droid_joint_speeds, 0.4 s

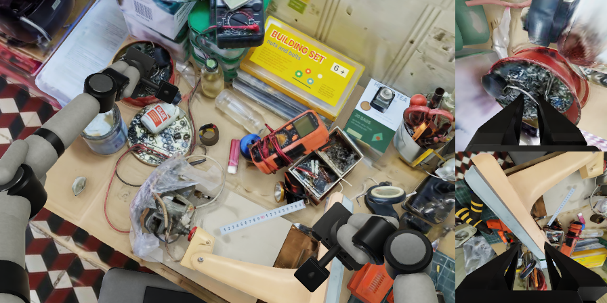R joints -65 110 -60 -129 -12 -43 -68, 264 -314 281, 0 1 -100, 57 82 1, 45. L joints -50 16 -56 -48 -34 3 -43, 626 149 39, 41 -6 -91, -85 33 -40, 20. Camera 102 -136 1309, 28 4 -96, 17 -99 1

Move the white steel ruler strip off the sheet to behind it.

[0.00, 0.00, 0.00, 0.00, 0.00, 0.00, 0.00, 0.50, -0.04, 0.09, -0.08, -0.15, 0.09, 0.06, -0.02, 0.76]
